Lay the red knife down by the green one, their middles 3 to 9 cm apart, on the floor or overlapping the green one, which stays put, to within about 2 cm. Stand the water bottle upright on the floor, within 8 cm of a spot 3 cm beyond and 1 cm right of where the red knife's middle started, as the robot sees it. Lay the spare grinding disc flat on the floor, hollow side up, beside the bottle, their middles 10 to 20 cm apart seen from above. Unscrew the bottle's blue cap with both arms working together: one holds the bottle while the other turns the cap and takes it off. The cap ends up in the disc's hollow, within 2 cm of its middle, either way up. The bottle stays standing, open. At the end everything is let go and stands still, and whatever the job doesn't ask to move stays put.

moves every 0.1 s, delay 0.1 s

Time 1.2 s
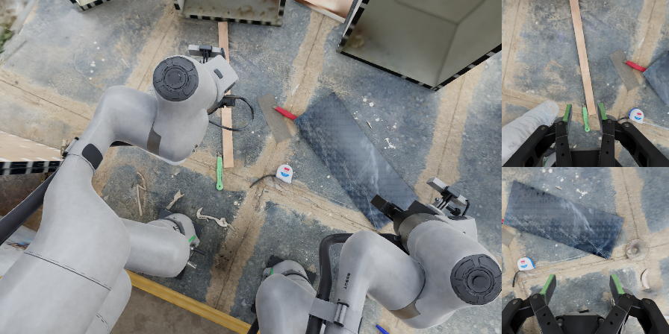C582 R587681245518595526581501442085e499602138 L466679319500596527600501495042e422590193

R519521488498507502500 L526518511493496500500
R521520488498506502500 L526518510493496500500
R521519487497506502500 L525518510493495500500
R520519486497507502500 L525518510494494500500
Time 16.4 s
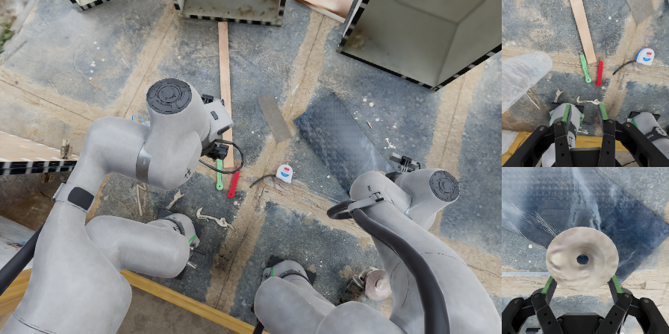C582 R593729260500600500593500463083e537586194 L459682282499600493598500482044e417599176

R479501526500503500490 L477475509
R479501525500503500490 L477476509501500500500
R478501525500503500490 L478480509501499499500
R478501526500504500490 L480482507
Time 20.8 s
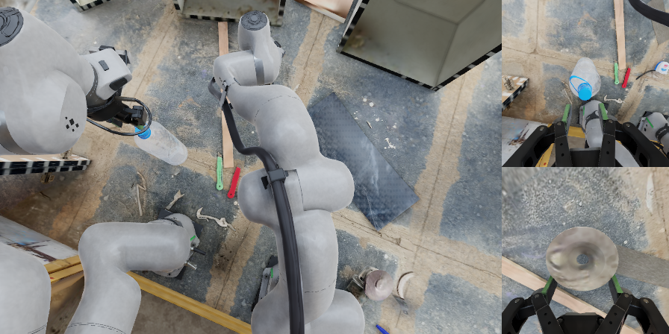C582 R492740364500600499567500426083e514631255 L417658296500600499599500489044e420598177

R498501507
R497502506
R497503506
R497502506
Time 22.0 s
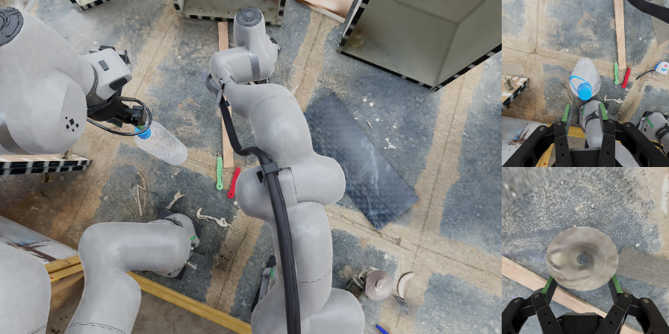C582 R490742368500600500567500426083e512637257 L417658296500600499599500489044e420598177

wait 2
R500505500 L501505500501499500500
R500509500 L501511500
R500514500 L501518499
R499514501 L500518499
R499512501 L500515499
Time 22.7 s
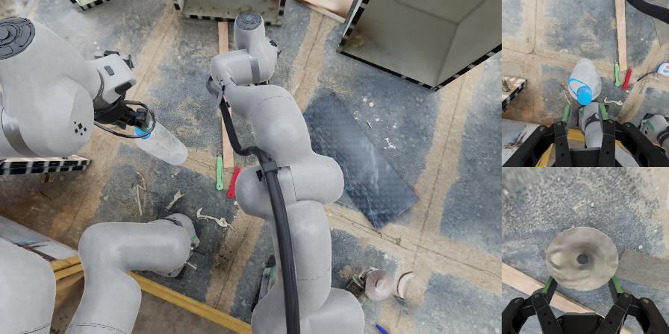C582 R490746367500600499567499426083e512639258 L418663296500600500600500490044e420598177

R500506501 L500507499
R500505501 L500506499
R500505501 L500507499
R500507501 L500509500
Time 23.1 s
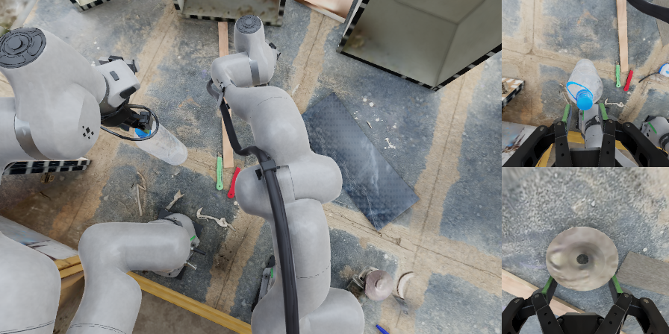C582 R490749367500600499567499426083e512640258 L418667296500600500600500490044e421599176

R500506501 L499507500
R500505501 L499506499
R499505501 L499507499
R499505501 L500505500
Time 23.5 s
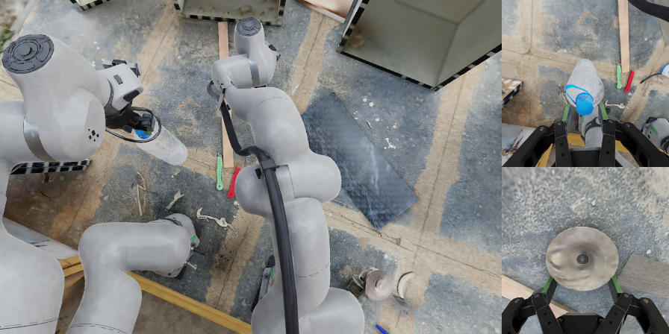C582 R490751367500600499567499426083e512642259 L418670296500600500600499490044e421599176

R500503501 L499502500
hold
hold
hold
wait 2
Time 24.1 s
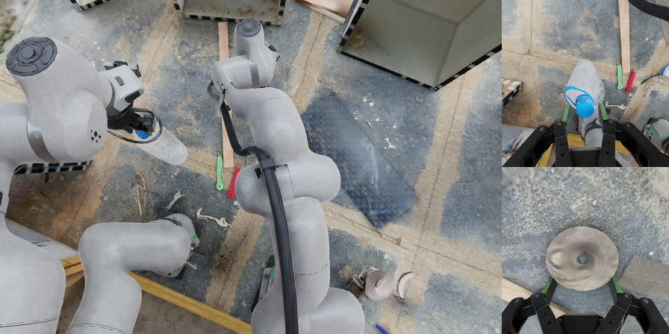C582 R490752368501600500567499426083e511642259 L418671296500600500600500490044e421599176

hold
R499500499500501501514 L501500499500500501460
R498500499 L501500499500500500460
R498500498 L501499500500500500460
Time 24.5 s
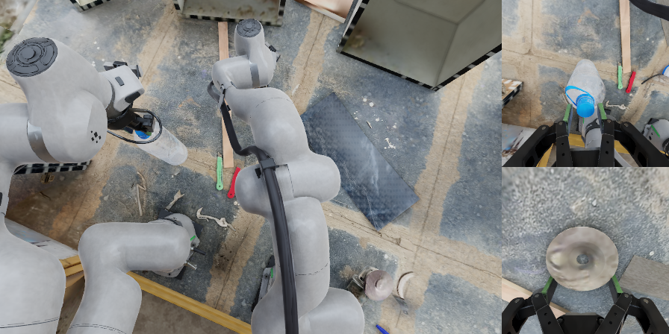C582 R490752368500600500567500425084e512642259 L418671296500600500600500490036e421599176

R498500498 L500499500500500500469
R498490497 L507491503500501500471
R497481496 L514483506500501500471
R497470492498501501500 L523480511500502500471
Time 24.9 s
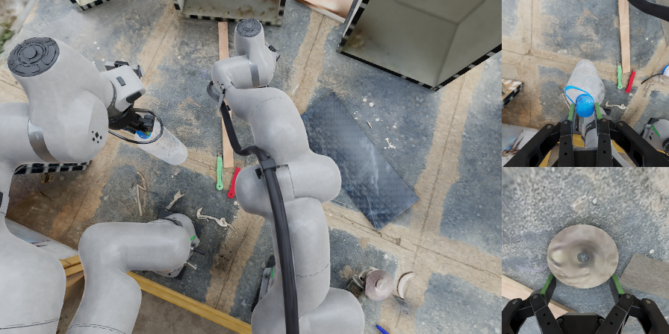C582 R489750367500600500567500426085e512640258 L419670296500600500599500490030e420598176

R499467490497503502500 L526485514500503500490
R501477493498502502500 L519493510
R505478492496503504500 L519493511500501500490
R508476490494505507500 L523492513500502500490
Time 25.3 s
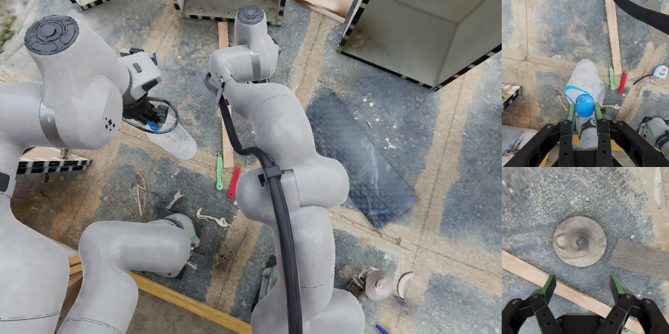C582 R489738365497600497564500424085e513633255 L428666301499600500599501486030e420595181

R508477493496504506500 L521494512
R510480494496504506500 L523495512500502499490
R509485491494506508500 L524495513501503499490
R517481491493507510500 L533495517501504500490
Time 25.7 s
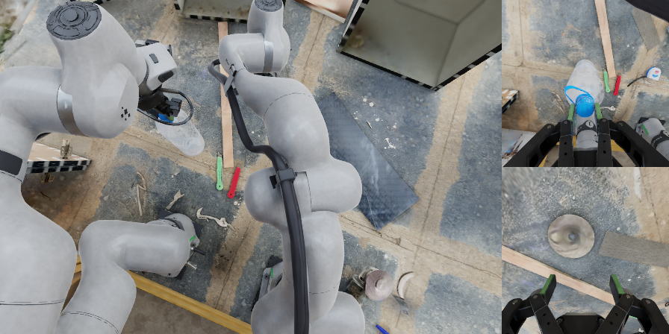C582 R493730362488599491559500419085e518629254 L437664305500600500599500483030e420593187

R520480492493507511500 L534497518500504500490
R515488492494507510500 L531497517499503500490
R514491494494507510500 L531496516500503500490
R516490494495507510500 L533497517500504500490
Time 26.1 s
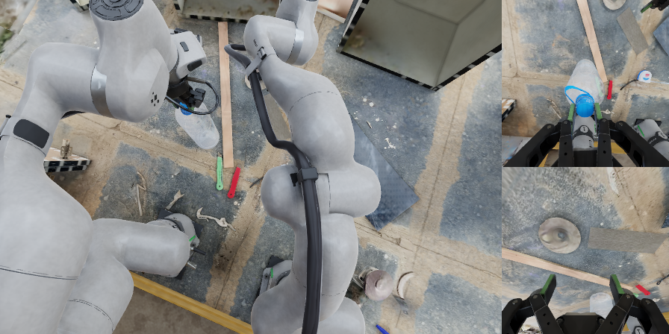C582 R501723359472595484549500413085e526628254 L450664312499600500597501477030e421589196

R518490494495507511500 L533498517500503499490
R517491494495507511500 L531497517500503499490
R516491494495506511500 L531496517501503500490
R517491495496506511500 L532496516501503500490
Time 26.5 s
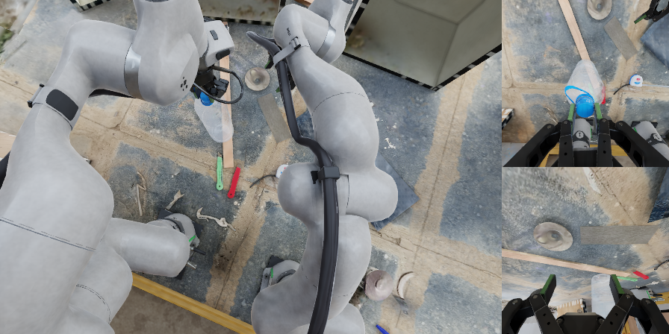C582 R509719357456588481539500408085e534628254 L463664318500600500596500472030e423586206

R517491494496507511500 L532497516500504500490
R517490494496507512500 L531498517500504500490
R516490494496507512500 L532497517500503500490
R517491495497507512500 L532497517500503500490
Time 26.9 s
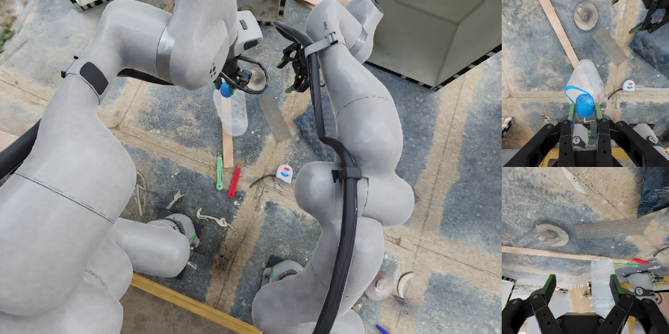C582 R517715354440578482529500404085e542629253 L476664325500600500594500467030e426585216

R517491495498507511500 L531497517500504500490
R517490495498506511500 L531497517500504500490
R517490494498506512500 L531497517500503500490
R517490495498507512500 L531496516500503500490
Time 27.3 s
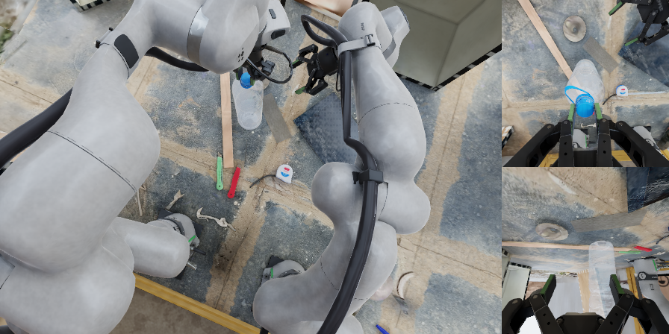C582 R525711353426566486519500402085e550630251 L490664331500600500592500462030e430585228

R518491495498507512500 L531497516500503500490
R517490494499507512500 L531497516500503500490
R517490495499507512500 L532497516500504501490
R517491494499507512500 L531497517500504501490
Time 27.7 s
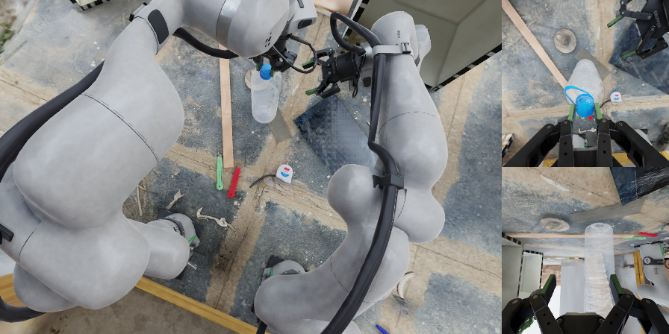C582 R534707351415552493508500400085e558632248 L503665338500600500590500457030e434587239

R517490495500506512500 L531497517500503500490
R516490496501506512500 L531499517500503500490
R516490495500507512500 L531500516500503500490
R515491496500507512500 L531502516500503500490
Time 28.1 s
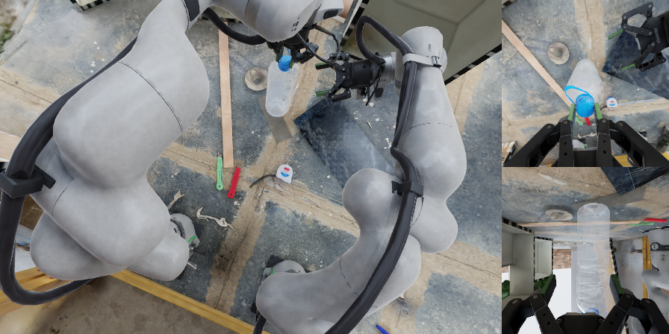C582 R542703349407537502497500400085e565633245 L515665344500600500588500452030e440592251

R514491496501507512500 L530503516500503500490
R512490497502507512500 L525505514500503500490
R510491497502507512500 L522506511
R506491498502507512500 L515506508
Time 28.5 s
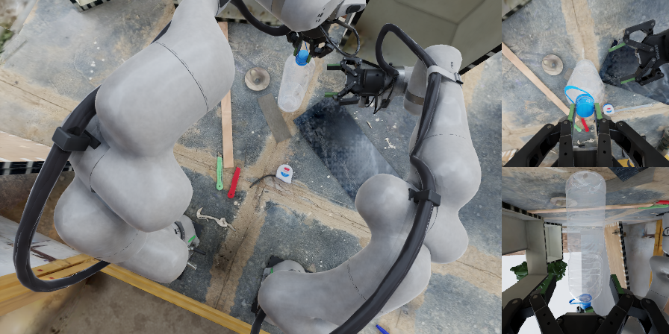C582 R548700348403520513486500401085e571634241 L527669350500600500586500449030e446598261

R503492499502506511500 L510506506500501500490
R493493502502506511500 L505504504
R486494505503506510500 L503503503
R477498506502504506500 L502503502
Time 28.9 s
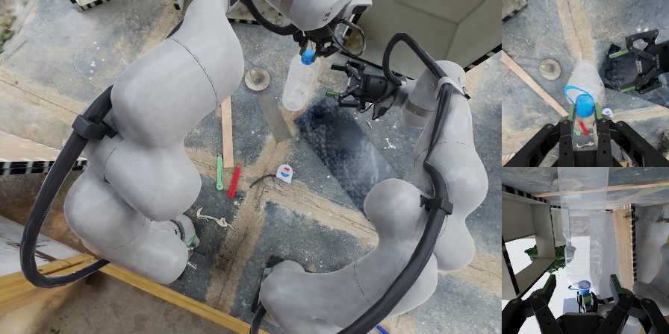C582 R548697348403503523477500403085e574633239 L531671352500600500585500448030e449601265

R476499506 L501503501
R479497506 L501503501
R488499504 L501503501
R492501502 L501503501
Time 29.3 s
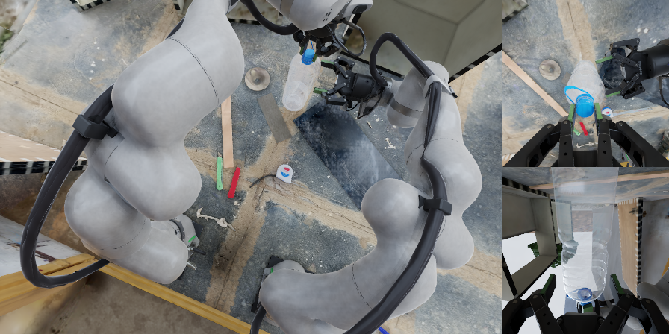C582 R539696351403500525475500403085e572631239 L531671352500600500585500448030e449601265

R492500502 L501503501
R488499503 L501503501
R489499503 L500503501
R493499501 L500503501
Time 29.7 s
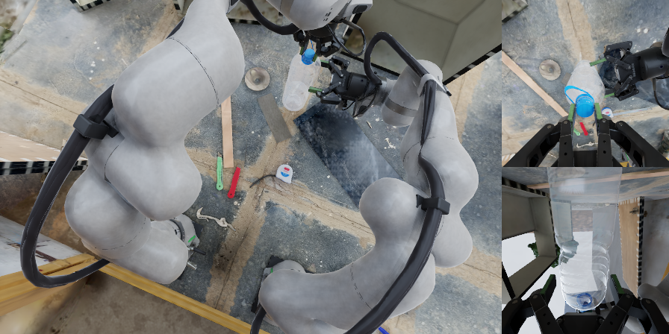C582 R535696352403500525475500403085e571631240 L531671352500600500585500448030e449601265

R494500501 L500503501
R493500502 L500503501
R491499502 L500503501
R494499502 L501503500
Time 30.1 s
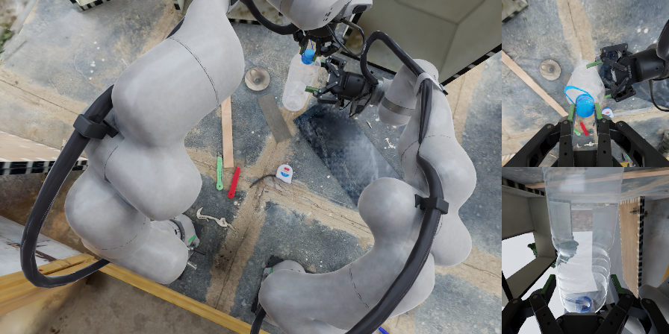C582 R533696352403500525475500403085e570630240 L531671352500600500585500448030e449601265

R496499502 L501503500
R498499502 L501503500
R499499502 L501503500
R499499501 L501503500
R499499501 L501503500
L501503500
L501503500
L501503500
L501503500
L501503500
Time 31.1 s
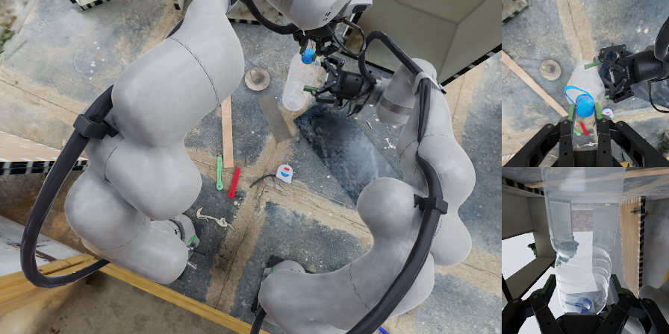C582 R532696352403500525475500403085e570630240 L531671353500600500585500448030e449601265

L501503500
L501503499
R500500500500500500460 L501503499500496500490
R500500499500500500460 L501502499500492501490
R500500499500500500460 L501502499500473501490
R500500499500500500460 L502502499500455500490
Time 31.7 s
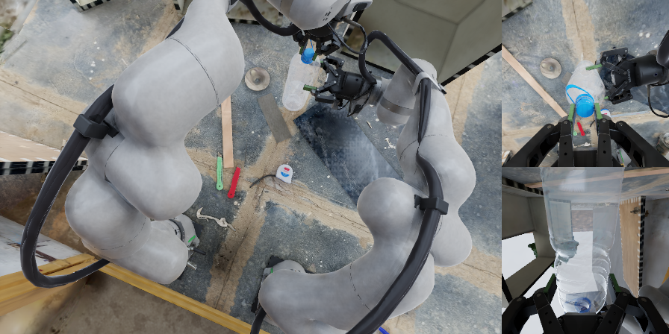C582 R532696352403500525475500403080e570630240 L531671353499600500592501460030e449601265

R500500499500500500460 L502502499500450499490
R500501499500500500460 L501502498500451499490
L501502498500451500490
L501501498500451500490
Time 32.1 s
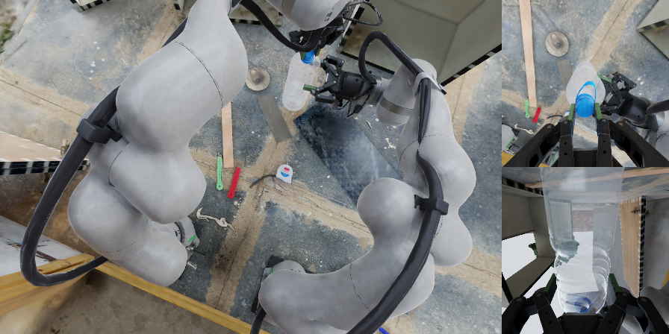C582 R532696352403500526474500403080e570630240 L531671353499600500594500533030e450601263

L501501498499451500490
L501500498499451500490
L501498498500465500490
L502497498500479500490
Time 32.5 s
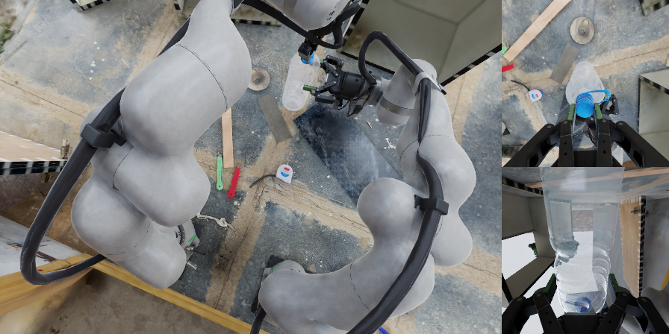C582 R532696352403499525475500403080e570630240 L531670353499600500549500587030e452601262

L501498498500490500490
L501496499499491499490
L501493499499488499490
L501492499500489500490
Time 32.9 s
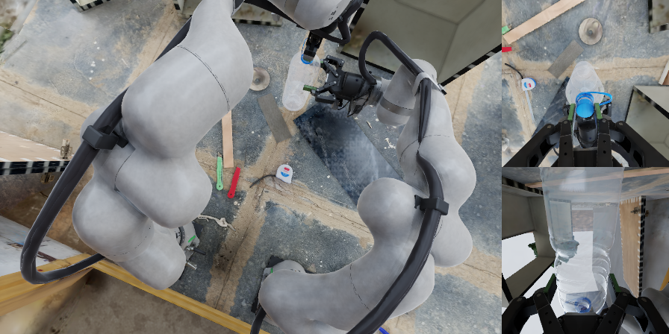C582 R532696352403499525475500403080e570629240 L531669353499600500530500595030e452601262

L501495499500494500490
hold
hold
hold
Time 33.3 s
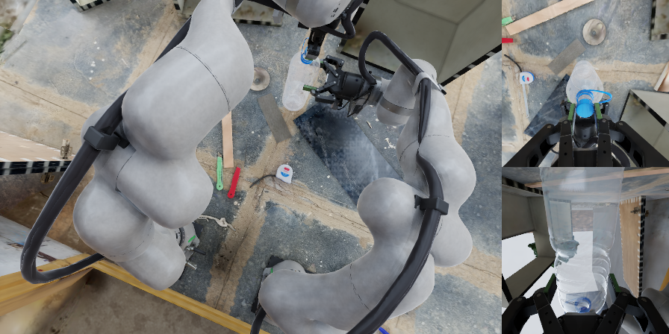C582 R532696352403499525475500403080e570629240 L531668353499600500523500597030e453601262

hold
hold
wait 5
R501500500500500499514
R501500499500500500506
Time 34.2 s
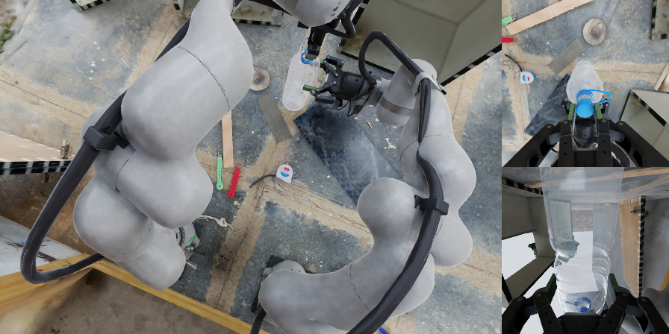C582 R532696352403500525475500403080e570630240 L531668353500600500523500597029e452601262

R503500499500500500506 L497488501
R504499500 L494477503
R506496500 L483481509
R507495499 L475496514500501501490
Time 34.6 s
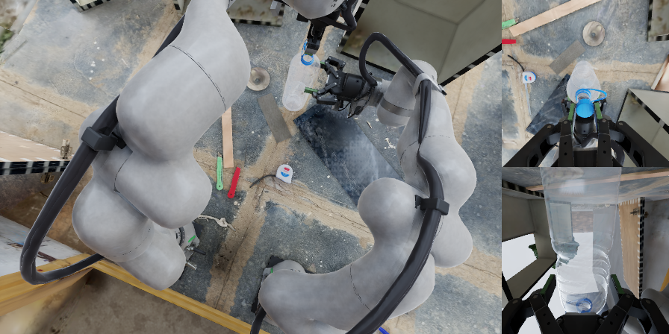C582 R533697351403500525475499403085e570630240 L529662354500600500523500597029e452601262

R508495498 L473513517
R508495498 L477516514500501500490
R507496498 L479519512
R507496498 L479519513
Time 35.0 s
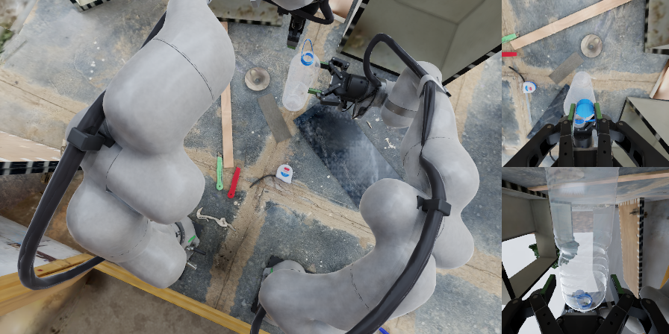C582 R536697351403500526474499403085e571630239 L518666360499600499524501597029e449600262

R507496498 L480521513500501500490
R508495499 L481522512
R508495499 L482524511
R507496498 L483525512500501500490
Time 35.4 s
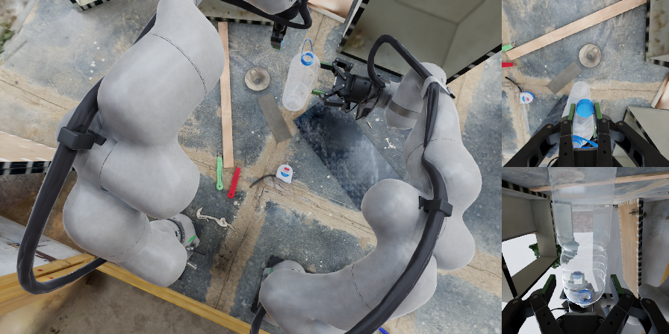C582 R539697350403500526474499403085e572631239 L509675365498600499525502597029e446600264

R507496498 L485526512
R507496498 L487527512
R508495498 L489529510
R508495498 L490530508
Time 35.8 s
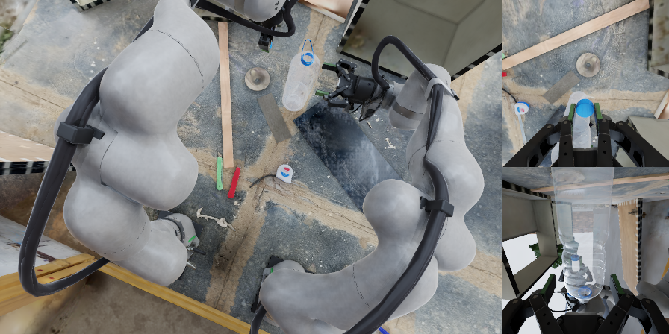C582 R542697349403500526474499403085e573631238 L502686369498600498526502597029e445601266

R508495499 L493531506
R507496499 L495532506500501500490
R507496498 L496533505
R507496498 L497532505
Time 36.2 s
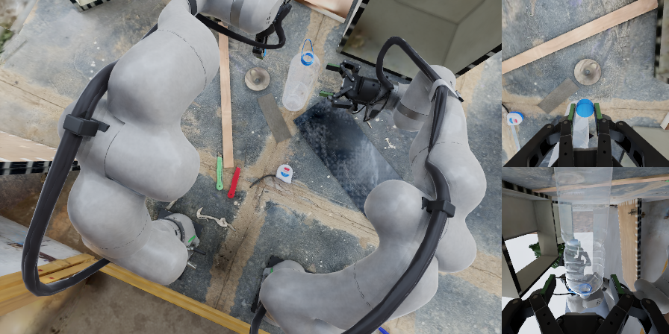C582 R545697348403500526474499403085e574632238 L498699371498600498526503596029e445603269

R508495498 L497532504
R508495498 L498532503
R507496498 L498533503
R507496498 L498533503
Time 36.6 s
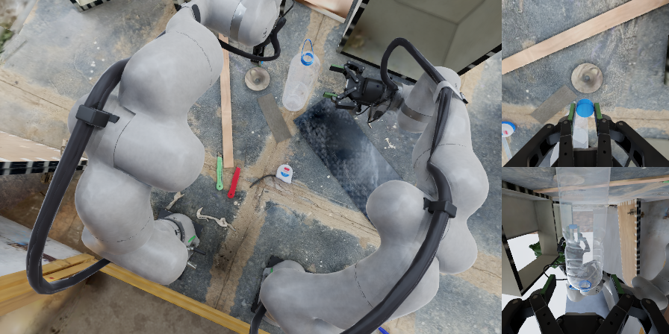C582 R548697347403500526474499403085e575633238 L497713372498600498526503596029e446606273

R507496498 L498533503
R508495498 L499533503
R508495498 L500533502
R507495498 L500533502
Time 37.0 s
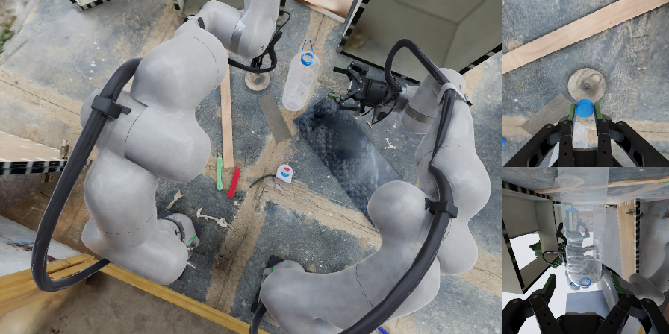C582 R551697347403500526474499403085e576634237 L496727373498600498526503596029e448611277

R506496498 L500529502
R506496499 L500525502
R505496499 L500519502
R503495500 L500511502
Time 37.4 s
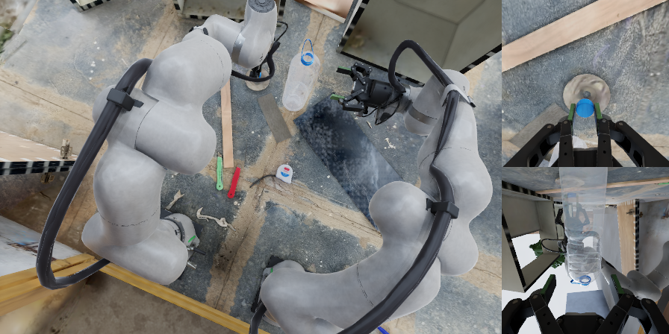C582 R554697346403500526474499403085e577634237 L495738373498600498526503596029e449615280

R502495499 L501509501
R503495500 L501509501
R503496499 L501512501
R503496499 L501510502
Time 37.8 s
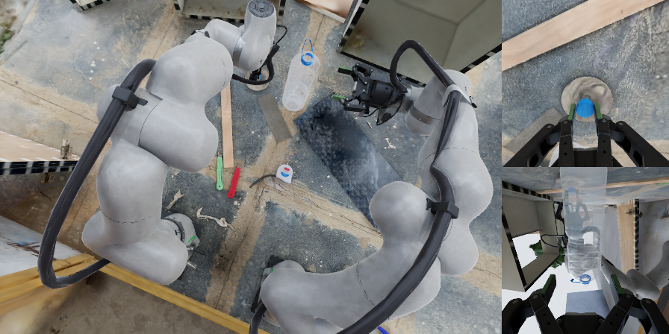C582 R555697346403500526474499403085e577635237 L495742373498600498526503596029e450617282

R502496499 L501507502
R502495500 L501507502
R502495500 L501509501
R502495500 L501508501
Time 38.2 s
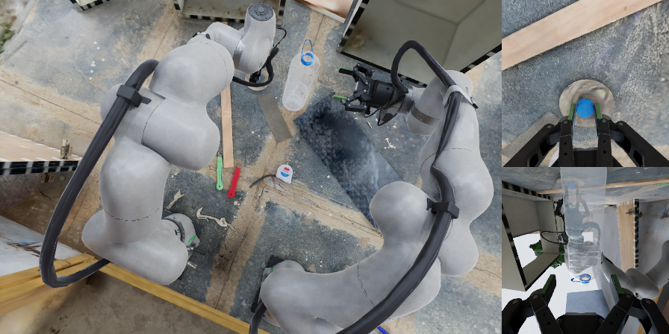C582 R555697346403500526474499403085e577635237 L495745373498600498526503596029e450619283

R501496500 L501504501
R501496500
R500496500
R500495500
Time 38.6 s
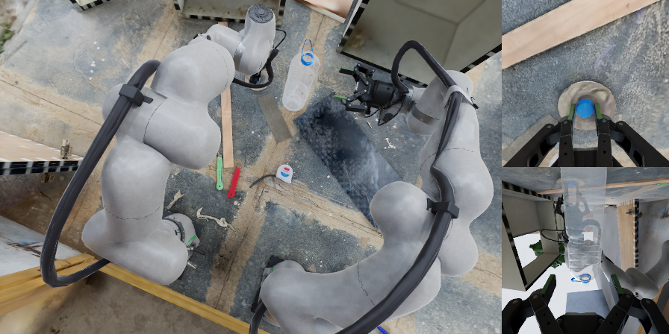C582 R556697346403500525475499403085e577635237 L495747373498600498527502596029e451619283

R500497500
R500498500
hold
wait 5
L500499501500501500515
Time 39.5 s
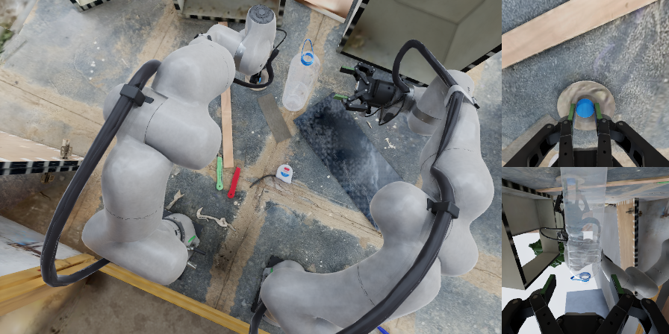C582 R556696346403500525475500403085e577635237 L496747373498600498527502596029e451620283

L500498501500501500515
L500489500500500500515
L500480499500500500508
L500465498
